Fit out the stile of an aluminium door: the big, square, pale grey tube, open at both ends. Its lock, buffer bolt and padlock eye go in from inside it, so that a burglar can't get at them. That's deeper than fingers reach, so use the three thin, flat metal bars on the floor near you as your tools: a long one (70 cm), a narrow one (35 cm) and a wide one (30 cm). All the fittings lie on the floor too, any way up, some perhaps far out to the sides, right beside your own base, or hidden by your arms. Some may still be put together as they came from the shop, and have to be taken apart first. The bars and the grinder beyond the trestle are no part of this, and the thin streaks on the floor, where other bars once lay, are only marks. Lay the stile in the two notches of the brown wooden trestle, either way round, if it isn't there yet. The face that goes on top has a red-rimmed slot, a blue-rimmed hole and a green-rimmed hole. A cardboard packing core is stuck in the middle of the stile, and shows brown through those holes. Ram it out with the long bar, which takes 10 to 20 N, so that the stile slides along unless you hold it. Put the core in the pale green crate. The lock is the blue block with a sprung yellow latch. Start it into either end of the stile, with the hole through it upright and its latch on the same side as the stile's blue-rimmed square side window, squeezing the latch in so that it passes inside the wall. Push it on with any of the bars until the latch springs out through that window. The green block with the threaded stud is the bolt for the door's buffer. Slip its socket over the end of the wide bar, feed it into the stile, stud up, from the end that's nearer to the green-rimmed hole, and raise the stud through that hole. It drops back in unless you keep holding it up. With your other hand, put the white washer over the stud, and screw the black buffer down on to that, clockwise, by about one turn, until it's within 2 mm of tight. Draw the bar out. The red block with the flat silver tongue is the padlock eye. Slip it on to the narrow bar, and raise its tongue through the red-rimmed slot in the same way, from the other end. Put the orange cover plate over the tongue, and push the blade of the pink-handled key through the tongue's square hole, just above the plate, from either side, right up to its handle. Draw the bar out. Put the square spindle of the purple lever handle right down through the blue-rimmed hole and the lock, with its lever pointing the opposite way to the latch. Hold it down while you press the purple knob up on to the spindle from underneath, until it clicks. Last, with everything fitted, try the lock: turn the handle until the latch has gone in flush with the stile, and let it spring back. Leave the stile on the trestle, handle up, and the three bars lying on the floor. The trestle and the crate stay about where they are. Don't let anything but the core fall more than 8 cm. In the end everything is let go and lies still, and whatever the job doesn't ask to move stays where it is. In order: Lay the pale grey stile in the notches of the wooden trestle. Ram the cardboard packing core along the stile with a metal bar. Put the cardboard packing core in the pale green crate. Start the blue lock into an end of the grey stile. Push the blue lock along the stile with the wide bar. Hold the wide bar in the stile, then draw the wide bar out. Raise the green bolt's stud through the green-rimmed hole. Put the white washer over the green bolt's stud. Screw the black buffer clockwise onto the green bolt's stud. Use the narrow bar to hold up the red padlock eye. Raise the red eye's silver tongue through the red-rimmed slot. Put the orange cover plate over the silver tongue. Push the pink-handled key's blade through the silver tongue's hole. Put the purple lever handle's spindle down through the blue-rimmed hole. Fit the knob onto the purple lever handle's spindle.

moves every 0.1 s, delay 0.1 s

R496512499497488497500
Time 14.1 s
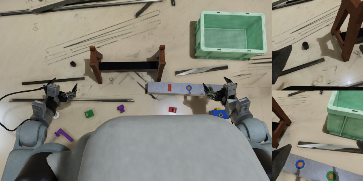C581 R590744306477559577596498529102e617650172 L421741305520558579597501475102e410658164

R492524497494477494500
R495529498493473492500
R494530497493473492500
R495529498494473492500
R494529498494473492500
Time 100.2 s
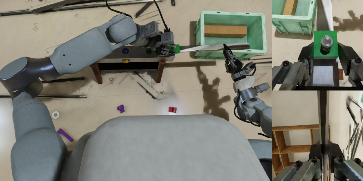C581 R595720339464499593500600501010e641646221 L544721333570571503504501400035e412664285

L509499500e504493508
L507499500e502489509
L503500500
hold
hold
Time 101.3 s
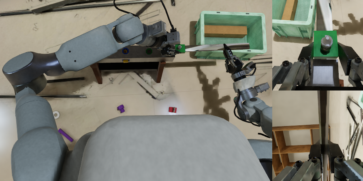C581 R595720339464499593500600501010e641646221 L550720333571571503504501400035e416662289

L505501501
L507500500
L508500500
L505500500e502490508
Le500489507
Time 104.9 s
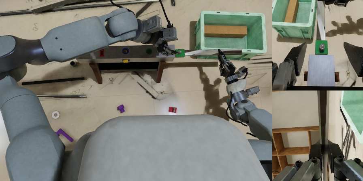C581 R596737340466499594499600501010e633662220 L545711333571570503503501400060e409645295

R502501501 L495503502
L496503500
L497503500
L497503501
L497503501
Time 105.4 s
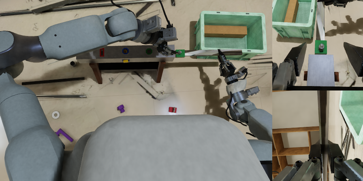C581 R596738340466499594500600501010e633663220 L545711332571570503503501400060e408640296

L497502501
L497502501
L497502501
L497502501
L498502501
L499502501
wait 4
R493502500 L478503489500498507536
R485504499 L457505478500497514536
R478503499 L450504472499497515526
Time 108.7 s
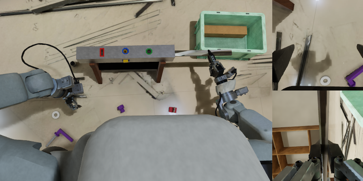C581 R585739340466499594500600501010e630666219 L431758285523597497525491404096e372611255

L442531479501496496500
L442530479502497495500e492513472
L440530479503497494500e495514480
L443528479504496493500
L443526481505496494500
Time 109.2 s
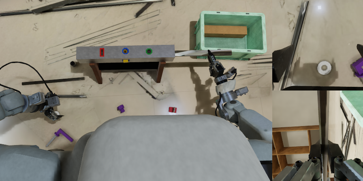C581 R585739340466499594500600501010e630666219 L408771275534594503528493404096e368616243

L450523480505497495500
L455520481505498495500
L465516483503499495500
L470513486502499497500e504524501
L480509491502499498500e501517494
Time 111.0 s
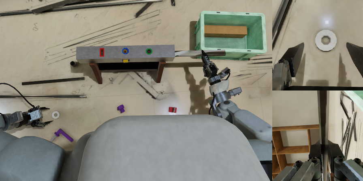C581 R576739339466499594500600501010e628669219 L387791266548586517533500405067e375639253

R474499500 L503511501
R476498501 L503509501
R475499502 L503508501
R474497502 L504507500
R488498502e494506495 L502506500e499504491
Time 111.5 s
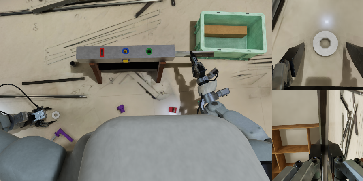C581 R563740339466499594500600501010e625673218 L389797267548586517533500406067e376644252

R498498502e497502495 L500505500e498504489
R502494501 L498502501
R501489500 L497501499
R502486501 L497500498
R502488501 L497500499
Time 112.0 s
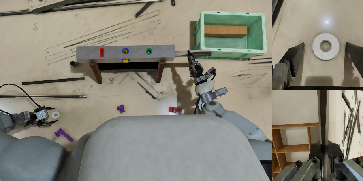C581 R560737339466499594500600501010e625673217 L390798267548586517533500406067e376646250

R501489501 L498500499
R500488501 L498500499e496499490
R500490502 Le496499489
R500490502500500504491 L498499501
R500489502499500507491
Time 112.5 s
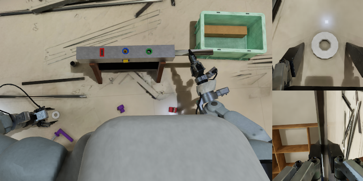C581 R561734338466500594500600500011e627670217 L390799267548586517533500406067e375646247

R499487502499500508491
R499489502500500505490 L498499499499500500460
R499492502 L498499499499500500460
R499494502 L499500501500500500460
R499494502 L499500501500500500460
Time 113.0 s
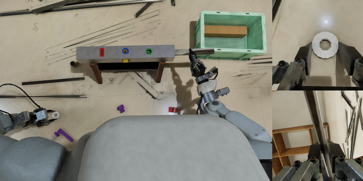C581 R561732338467500594493600497012e627669216 L390798266548586516533500406041e375646247

R499494502 L499500501500500500460
R499494502 L500500501501500500460
R499494502
R499494502
R499496501
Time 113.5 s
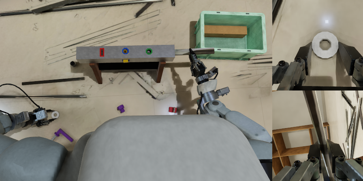C581 R561732339467500594492600497012e628669216 L389798267548586517533500406041e375646247

R499497501
R499497501
R499497501
R500498501
R500498501
R500498501
R500498501
R500498501
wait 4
L502482501499500500490
L504464502498500499490
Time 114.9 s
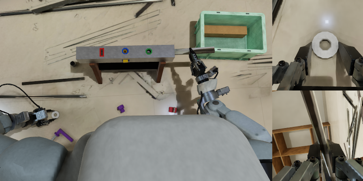C581 R561731339467499594492600498013e628669216 L390797266548586516533500405041e375645247

L523456516490503492490
L546459525482507486490
L554459540485508486490e503499511
L550460537487507488490e504503511
L549459533491506490490
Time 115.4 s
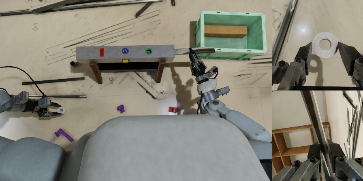C581 R561731339467499594492600498013e628669216 L406777273563577490521471407041e372636248

L550459531494507491490
L551458530498506493490
L552458528500506495490
L553456525503507495490
L552457525506506496490e496493494
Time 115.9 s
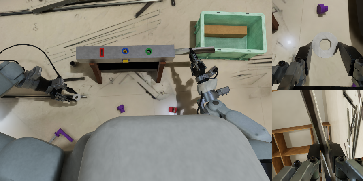C581 R561731339467499594492600498013e628669216 L431757287570568476506462408041e373633253

L552458524508505498490e495493491
L554457524509504499490
L555458524510504500490
L555459526512503501490
L555462526513502502490
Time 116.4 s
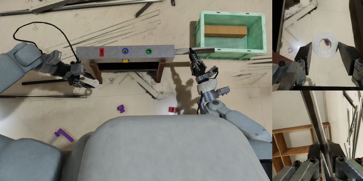C581 R561731339467499594492600498013e628669216 L454740299568570480499473404041e372629252

L557464525513501503490
L559467526512498505490e507509514
L559469527511496506490e511514521
L558475526508494505490
L555481526506492506490
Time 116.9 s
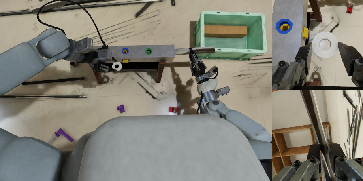C581 R561731339467499594492600498013e628669216 L484723316559580500506495400041e376631260

L546487525504490506490
L540490522501490505490
L530494518500491504490
L522496517501493504490
L510499513501496504490
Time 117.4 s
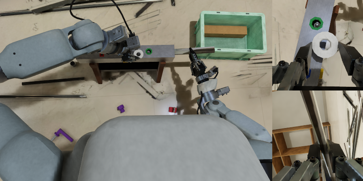C581 R561731339467499594492600498013e628669216 L504718327552585511522499403041e386633278

L506500509500498503490
L501501506
L499500504
L498500503
L498499503
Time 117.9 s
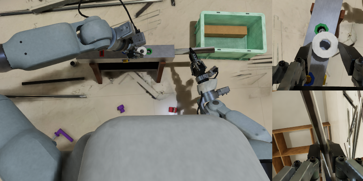C581 R561731339467499594492600498013e628669216 L508718330548587513526499404041e391627286

L499499501
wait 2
R500504499500500498490
R500508500501500496490
R500511500501500496490
R500512499500500496490
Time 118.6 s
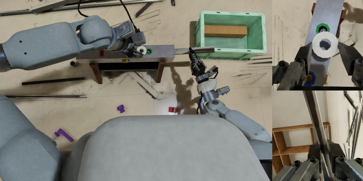C581 R561731339466498594494600500012e627670216 L507718331548587513527500404041e391626286

R501511498500500496490
R501511499500500496490
R501511499500500497490
R501507499
R500505498
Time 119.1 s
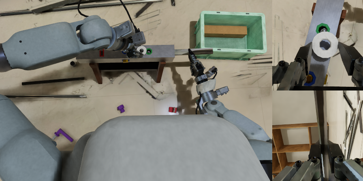C581 R561735339466499594499600501010e626672217 L507718331548587513527500404041e391626286

R500504498
R500504498
R500504499
R500504499
R500503499
R500503499
R500503499
R501502499
R501502500
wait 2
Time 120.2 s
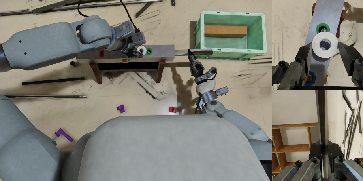C581 R561736339466499594500600501010e625672217 L507718331548587513527500404041e391626286

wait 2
R500500502
R501499503
R501499502
hold
R501495501
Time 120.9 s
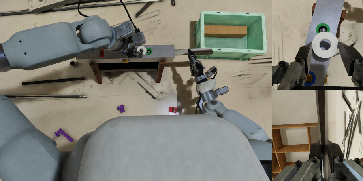C581 R561736340466499594500600501010e625672217 L507718331548587513527500404041e391626286

R501490501
R501491501
R501496500
hold
hold
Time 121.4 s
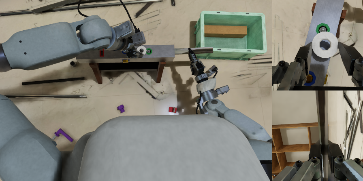C581 R561733340466499594500600501010e627671217 L507718331548587513527500404041e391626286

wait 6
R500495500
R501491501
R500491501499500505491
R500495500497500510491
R499496500498500507491
R499495501
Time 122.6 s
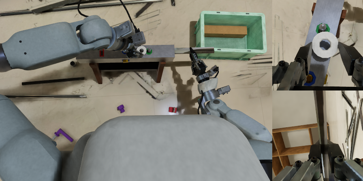C581 R562732340466501594493600497011e628669217 L507718331548587513527500404041e391626286

R498495502
R498495501
R498496501
R498496501
R498496501
R498496502
R498496501
R498496501
R498496501
R498496501
R498496501
R499496501
R499497501
R499498501
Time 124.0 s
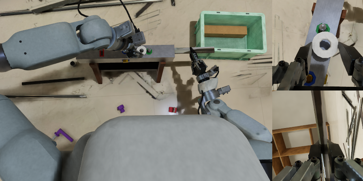C581 R562731340466500594492600497011e628669217 L507718331548587513527500404041e391626286

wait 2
L509501503
L517503505
L522503507
L521503507500500501490e523488521
L513502506e518483517
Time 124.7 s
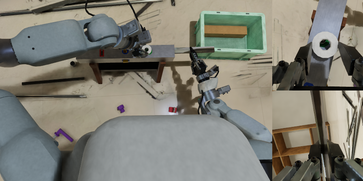C581 R561731340466500594492600497011e628669217 L514719332548587513527499404041e396626290

L504500505
L499501503
L501504500
L502508500
L502511500e508490507
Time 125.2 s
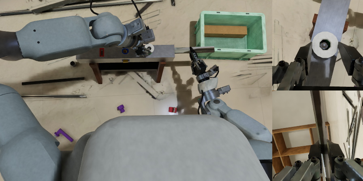C581 R561731340466500594492600497011e628669217 L516720334547587513527500404041e400623294

L501511499e510486508
L498509502
L499509502
L501508500e510488507
L501508499e512484508
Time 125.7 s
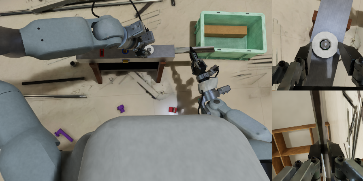C581 R561730340466500594492600497011e628669217 L516724334547587513527500404041e402620296

L500507501
L500507501
L501504501
L501503500e506494503
L502501499e506493503
